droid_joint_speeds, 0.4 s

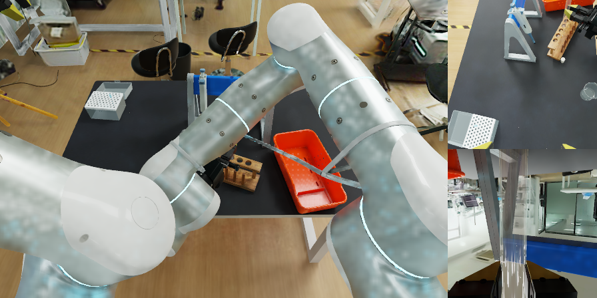R joints -70 -12 -44 117 -143 -60 50, 635 -16 182, 86 -51 1, 51 86 0, 19. L joints 141 93 18 80 19 1 18, 720 471 540, 11 -30 -95, -99 -8 -8, 47. Camera 60 27 839, 63 -2 -77, -2 -100 1

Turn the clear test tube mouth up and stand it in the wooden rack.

[-0.46, -0.20, 0.10, -0.30, 0.23, 0.28, 0.39, 1.00, 0.00, 0.00, 0.00, 0.00, 0.00, 0.00, 0.00, 0.45]
